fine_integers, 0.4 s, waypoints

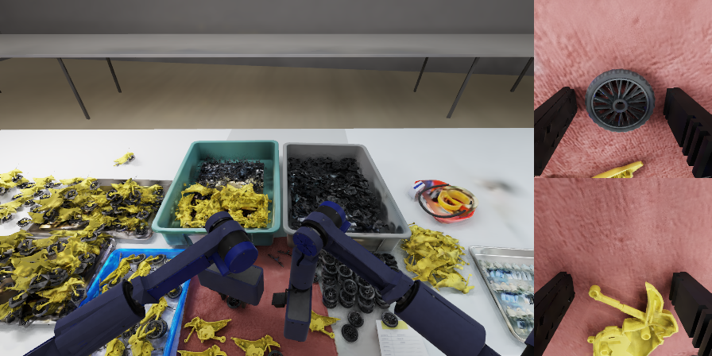R 590 -67 17, -1 0 -100, 99 -17 -1, 52. L 629 84 16, 1 -1 -100, -34 -94 1, 49. Base. Camera 326 0 653, 78 1 -63, 1 -100 0
58984,-6650,1671,-23951,-20263,89,5194,62925,8395,1601,30858,-5478,151,4933,0,0,0

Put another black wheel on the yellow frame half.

58988,-6648,1677,-23951,-20261,87,5250,62923,8402,1575,30838,-5495,157,3473,-2,0,-4
